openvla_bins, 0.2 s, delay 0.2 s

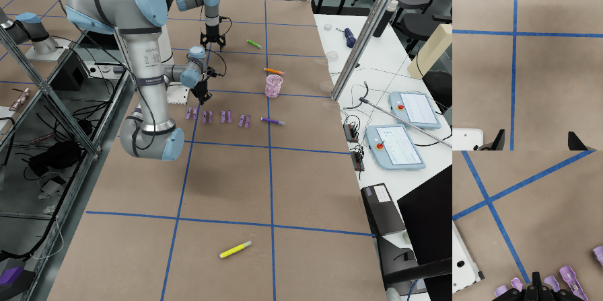R -133 -267 1342, -1 57 82, 86 43 -29, 1. L -77 -607 1472, 0 56 83, 100 7 -5, 88. Camera 1005, 1 -56 -83

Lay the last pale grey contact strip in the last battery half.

126 129 127 128 122 118 1 128 128 128 128 128 128 254
